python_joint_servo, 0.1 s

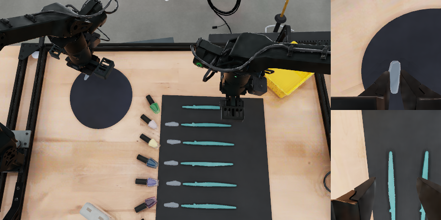R joints -25 113 84 -62 0 159, 160 -134 76, -1 -3 -100, -100 8 0, 40. L joints 56 107 70 -53 0 -9, 261 270 45, -2 0 -100, -43 -90 1, 8. Camera -192 23 887, 37 2 -93, 1 -100 -2
right.servo_j([-0.442, 1.968, 1.470, -1.084, -0.003, 2.769])
right.gripper.move(0.040)
left.servo_j([0.976, 1.874, 1.217, -0.932, -0.004, -0.160])
left.gripper.move(0.008)

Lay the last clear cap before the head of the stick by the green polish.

right.servo_j([-0.489, 1.747, 1.257, -1.093, -0.002, 2.766])
left.gripper.move(0.001)
